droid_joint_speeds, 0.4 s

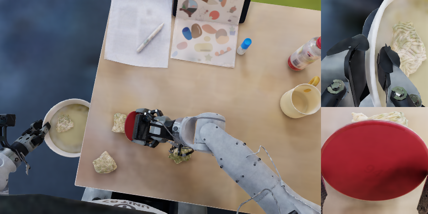R joints -61 -54 30 -94 -64 -37 16, 295 47 52, 1 86 -50, 100 -1 0, 87. L joints 112 -81 -115 -81 47 -39 -27, 264 373 -60, 75 -31 -58, 7 -84 54, 7. Camera 213 -41 920, 17 2 -98, 14 -99 0

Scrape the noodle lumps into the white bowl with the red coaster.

[0.06, -0.38, -0.09, 0.20, -0.05, 0.12, 0.15, 0.33, 0.02, 0.06, 0.06, 0.00, -0.04, 0.04, 0.05, 1.00]
